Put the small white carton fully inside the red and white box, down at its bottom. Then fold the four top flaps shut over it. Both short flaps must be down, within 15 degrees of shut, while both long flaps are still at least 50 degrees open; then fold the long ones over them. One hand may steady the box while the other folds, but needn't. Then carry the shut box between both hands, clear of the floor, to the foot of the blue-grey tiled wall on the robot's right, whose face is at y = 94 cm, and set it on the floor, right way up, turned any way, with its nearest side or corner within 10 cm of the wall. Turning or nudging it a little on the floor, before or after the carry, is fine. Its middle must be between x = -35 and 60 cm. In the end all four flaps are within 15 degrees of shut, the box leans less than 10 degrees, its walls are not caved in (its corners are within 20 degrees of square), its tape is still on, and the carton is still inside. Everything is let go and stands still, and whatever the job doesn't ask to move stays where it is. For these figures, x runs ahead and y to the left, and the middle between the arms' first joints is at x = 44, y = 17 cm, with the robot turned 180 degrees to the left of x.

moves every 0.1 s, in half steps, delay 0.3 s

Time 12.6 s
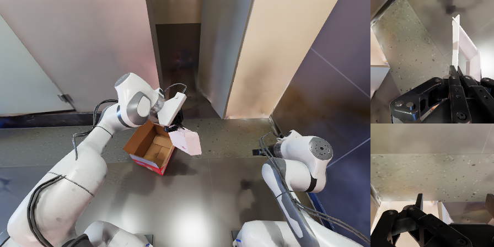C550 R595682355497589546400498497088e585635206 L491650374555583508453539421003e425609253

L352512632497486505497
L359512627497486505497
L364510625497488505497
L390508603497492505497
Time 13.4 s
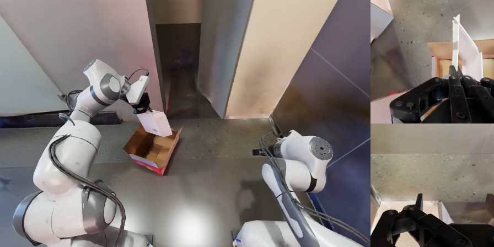C550 R595682355497589546400498497088e585635206 L450655406548586516469534411003e427609276

L499490511502506496497
L498490507502506496497
L498492507502506496497
L498494507502506496497
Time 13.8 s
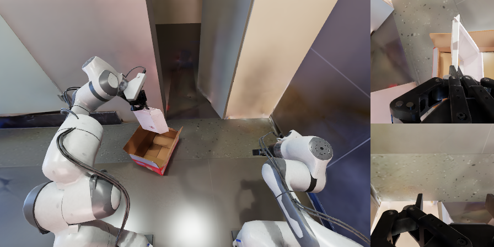C550 R595682355497589546400498497088e585635206 L447655410547587516469533411003e428611281

L498498507
L498500504
hold
hold
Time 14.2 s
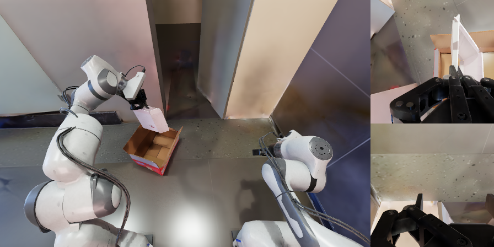C550 R595682355497589546400498497088e585635206 L447654410548586515468534411003e428611282

hold
hold
hold
hold
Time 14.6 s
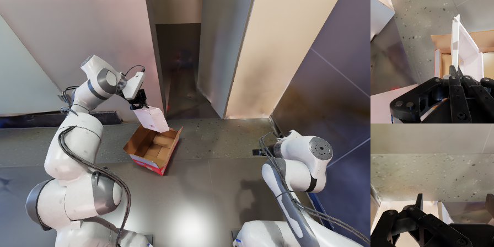C550 R595682355497589546400498497088e585635206 L447654411549586515467534412003e428611283

L503524503
L505550509
L508598519
L512638529
L518666543
L524680547
L529674554
L532666559
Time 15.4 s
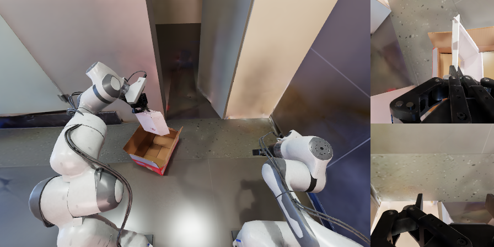C550 R595682355497589546400498497088e585635206 L447672415549586513467532411003e429613288

L530654564
L530646566505498503497
L520624546503498503497
L512604524501500504497
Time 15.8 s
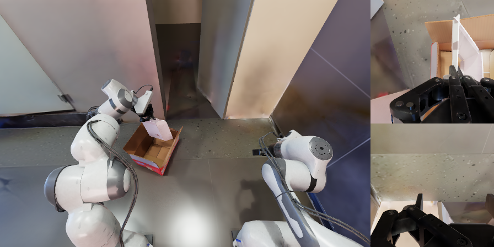C550 R595682355497589546400498497088e585635206 L451694422550586513467532411002e431616296

L492568478495500507497
L477542438489498509497
L463532400482498513498
L453534370476500515497
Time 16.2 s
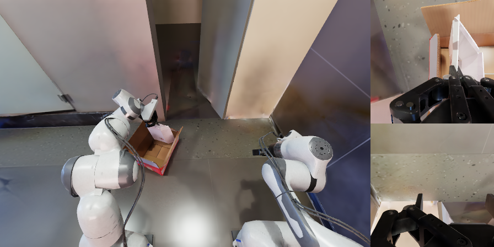C550 R595682355497589546400498497088e585635206 L452712426549586510467529410002e433620303

L450548351467498517497
L451566345464498520497
L457590356461496522497
L464606371460498524497
